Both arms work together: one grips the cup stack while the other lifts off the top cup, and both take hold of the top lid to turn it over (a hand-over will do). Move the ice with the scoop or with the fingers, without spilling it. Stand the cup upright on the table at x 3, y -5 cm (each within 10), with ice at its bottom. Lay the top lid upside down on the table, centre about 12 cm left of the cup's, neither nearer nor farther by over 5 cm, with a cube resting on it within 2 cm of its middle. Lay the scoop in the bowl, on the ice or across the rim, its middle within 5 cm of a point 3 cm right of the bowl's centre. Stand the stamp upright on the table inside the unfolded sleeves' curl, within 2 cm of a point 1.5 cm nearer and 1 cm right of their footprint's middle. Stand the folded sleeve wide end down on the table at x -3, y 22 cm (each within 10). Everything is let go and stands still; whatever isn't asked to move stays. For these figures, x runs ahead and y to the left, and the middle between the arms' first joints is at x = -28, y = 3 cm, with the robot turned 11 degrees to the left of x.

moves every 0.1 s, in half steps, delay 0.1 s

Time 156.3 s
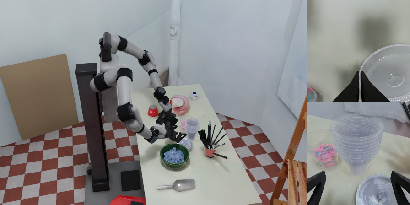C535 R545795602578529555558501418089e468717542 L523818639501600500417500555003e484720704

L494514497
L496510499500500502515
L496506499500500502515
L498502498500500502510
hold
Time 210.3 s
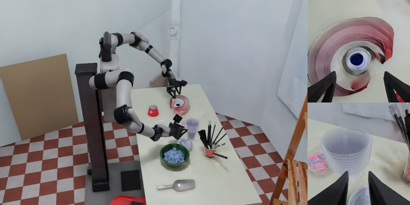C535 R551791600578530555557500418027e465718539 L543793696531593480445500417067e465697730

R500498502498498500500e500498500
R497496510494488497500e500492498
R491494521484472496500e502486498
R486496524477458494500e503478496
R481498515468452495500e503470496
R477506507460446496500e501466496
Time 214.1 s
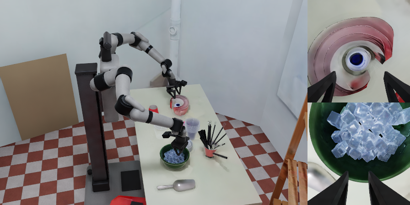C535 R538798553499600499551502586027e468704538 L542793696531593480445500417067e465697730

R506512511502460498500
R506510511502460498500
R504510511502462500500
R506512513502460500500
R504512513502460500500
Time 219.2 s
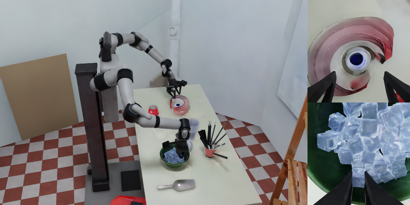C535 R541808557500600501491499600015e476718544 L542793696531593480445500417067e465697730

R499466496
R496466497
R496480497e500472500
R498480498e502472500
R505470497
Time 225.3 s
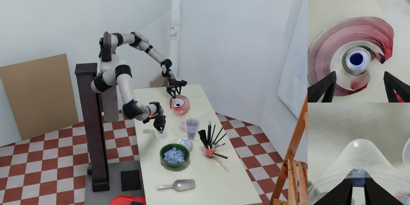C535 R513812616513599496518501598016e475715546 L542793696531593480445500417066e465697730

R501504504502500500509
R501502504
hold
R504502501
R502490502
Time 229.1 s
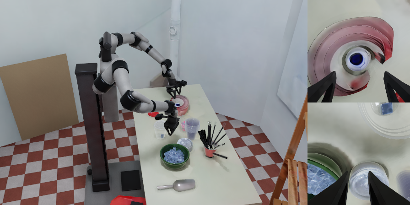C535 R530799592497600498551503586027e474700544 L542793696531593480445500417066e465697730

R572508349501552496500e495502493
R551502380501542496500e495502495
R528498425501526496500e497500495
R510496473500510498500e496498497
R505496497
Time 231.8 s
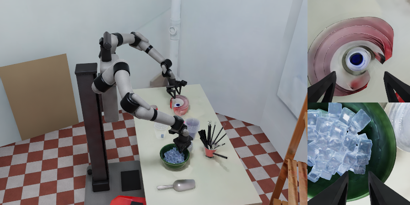C535 R543805564497600500578502562027e474703544 L542793696531593480445500417066e465697730

R509506495
R507506495
R509506497
R509506497
R507508497
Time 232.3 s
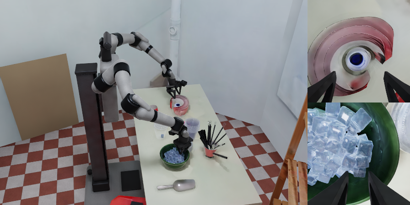C535 R543807564498600500578502562027e475705544 L542793696531593480445500417066e465697730

R507504495
R507500497
R509496497
R509496497
R509496497
R509496497
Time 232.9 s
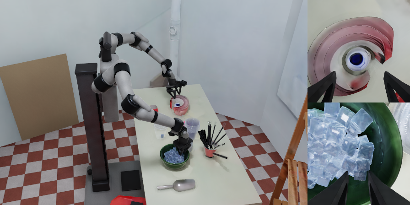C535 R543808564498600500578502562027e475705544 L542793696531593480445500417066e465697730

R506498499
hold
hold
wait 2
R503502494
R503506490
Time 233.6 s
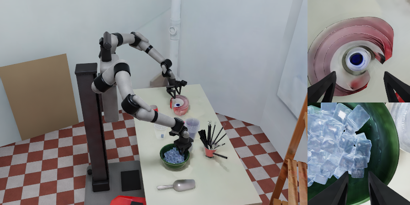C535 R544808563499600500578501562027e475706544 L542793696531593480445500417066e465697730

R503512490
R501516496
R498518502
R497518506
R497510504502498500495
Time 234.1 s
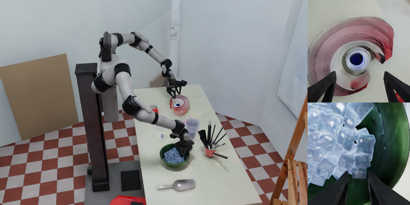C535 R545811562499600499579501561027e476708545 L542793696531593480445500417066e465697730

R499504504502498500495
R500500500500498500490
R500500500500500500490
R498500502500500500491
R497500504500500500493
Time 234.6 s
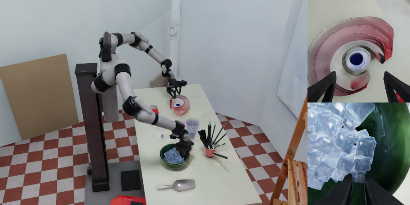C535 R545812562499600499579501562015e476709545 L542793696531593480445500417066e465697730

R498500502500498500495
R498500502500498500495
R498488502500500500505
R498476502
R498474502
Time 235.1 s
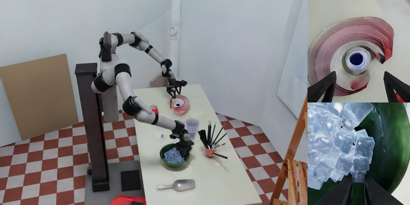C535 R545811562500600499578500562014e476708545 L542793696531593480445500417066e465697730

R497472495
R490474498
R492470501
R494468499
R494468497
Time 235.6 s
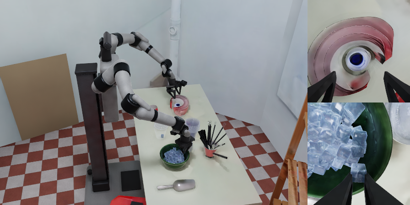C535 R546804563501600500578499562014e474704544 L542793696531593480445500417066e465697730

R492482499
R492482501
R490478502
R492476501
R492486499
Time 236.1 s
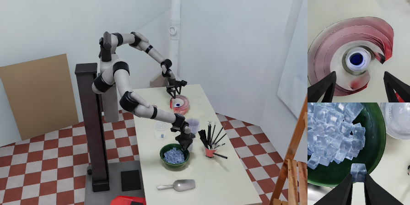C535 R547798562502600500578499562014e473701543 L542793696531593480445500417066e465697730

R490498498
R490502502
R490502502
R490502502
R490502502
R490502502
R490502502
R490502502
R490502502
R490502502
R494500499
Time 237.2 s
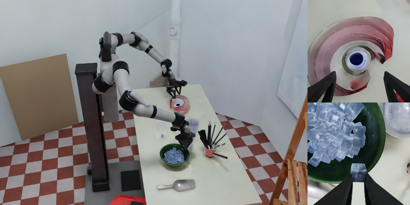C535 R546798562501600499578500562014e473700543 L542793696531593480445500417066e465697730

hold
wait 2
R497504522500496502500e506504503
R490516577499488504500e517516511
R479526651497476506500e531530521
R462524723499464506500e547542536
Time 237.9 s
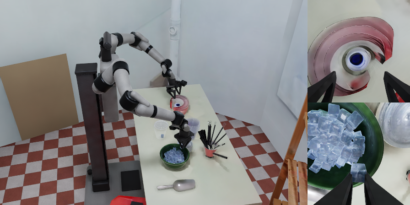C535 R544799570498600498576503565014e474701544 L542793696531593480445500417066e465697730

R440506758502460502500e554546547
R420480759503460496500e555542553
R403458738505462495500e552538559
R398448701507466495500e546530556
R413448646507476495500e535522548
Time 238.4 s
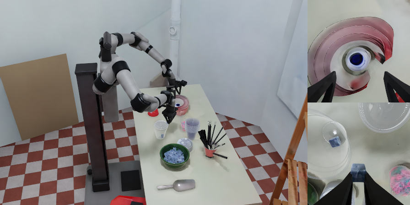C535 R523797630497600498551504586014e486711555 L542793696531593480445500417066e465697730

R444464587505486495500e521512532
R481484533503494496500e508504513
R501498504
R504500499
R506500499
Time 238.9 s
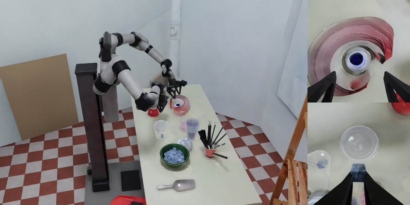C535 R512791646499600501542500591014e490714561 L542793696531593480445500417066e465697730

R506500499
R504500501
R506500499
R506500501
R504500501
R506500499
R506500499
R506500501
R506500499
R506500499
R506512501
R506524501
R504532499
R497534504
R501532506
R501520504
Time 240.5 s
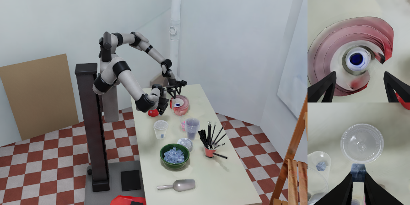C535 R513797644499600499543501590014e490716562 L542793696531593480445500417066e465697730

R501520504
R503526507
R501534504
R499534506
R501532506
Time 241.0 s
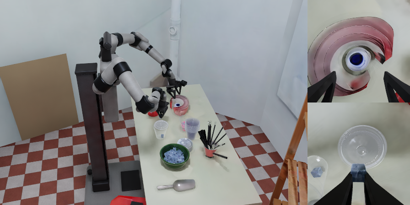C535 R513803644499600499543501590014e490719563 L542793696531593480445500417066e465697730

R501532506
R501532506
R501530506
R503530505
R506530503
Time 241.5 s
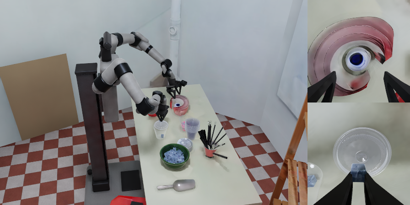C535 R514810644499600499543501590014e490723565 L542793696531593480445500417066e465697730

R508532501
R510530502
R508524503
R503518505
R503510509502500498514
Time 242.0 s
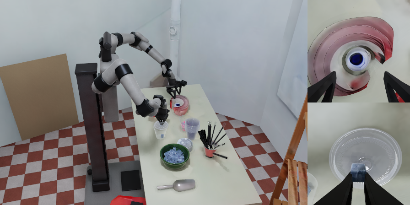C535 R514817643499600498543502590014e490726566 L542793696531593480445500417066e465697730

R505504507502500498513
R505502507502500498508
R505502505
R505502505
R503500505
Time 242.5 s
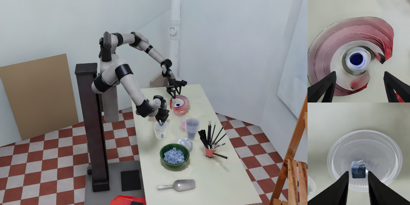C535 R514818644499600499543502590026e490727566 L542793696531593480445500417066e465697730

R503488507
R503476507
R503480507
R506480501
R502476498
R504468501
R504468503
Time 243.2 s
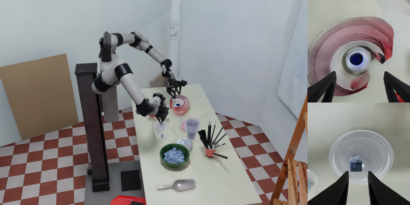C535 R514813645499600500542500591026e490725565 L542793696531593480445500417066e465697730

R504468501
R506476501
R506476501
R506472499
R508466503
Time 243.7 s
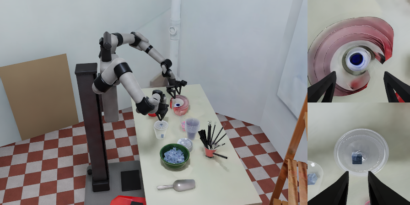C535 R513807645499600500542501591026e490721564 L542793696531593480445500417066e465697730

R508466501
R506468501
R506466501
R508470501
R508470501
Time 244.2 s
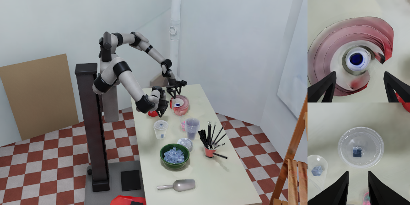C535 R513799645499600500542501591026e490717562 L542793696531593480445500417066e465697730

R506470501
R508466503
R508466503
R506466503
R506476501
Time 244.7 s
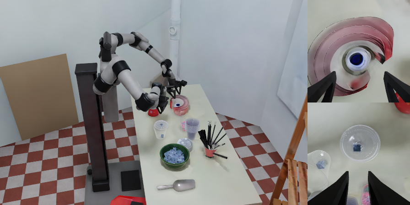C535 R513792645499600500542501591026e490714562 L542793696531593480445500417066e465697730

R506476501
R506472501
R506476503e504474503
R508488501e503480505
R506498501
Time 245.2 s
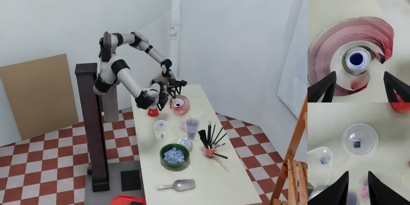C535 R513786646499600500542501591026e490710561 L542793696531593480445500417066e465697730

R504504501
R504502503
R504502503
R504502503
R504504501
R504502501
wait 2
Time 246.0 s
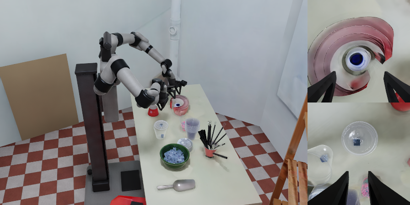C535 R514786645500600499542500591026e490709561 L542793696531593480445500417066e465697730

hold
R503500490500498500500
R507498479500496500500
R510498475
R510496473500496498500
R512494474502494498500
R515492470500494498500
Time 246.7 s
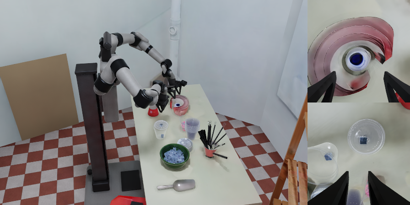C535 R514787640499600499539501592026e488707558 L542793696531593480445500417066e465697730

R514492472500494498500
R514492474500494498500
R514492472500494498500
R514492476
R516492474500498498500
